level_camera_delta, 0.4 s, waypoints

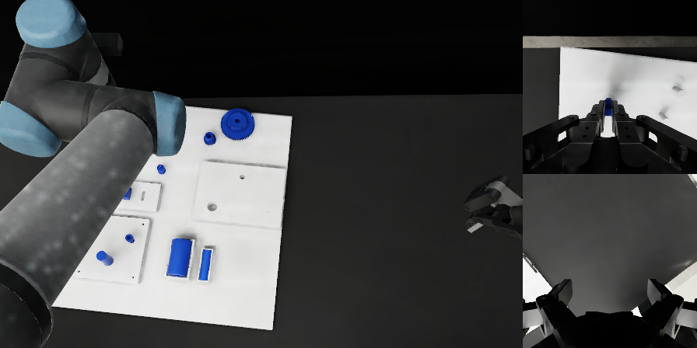R 271 539 117, 2 100 1, 77 -1 -64, 85. L -264 804 402, 0 100 0, 100 0 1, 8. Camera 848, 0 93 36, 100 0 0

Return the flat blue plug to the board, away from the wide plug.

R500500500 L500504500500500500492
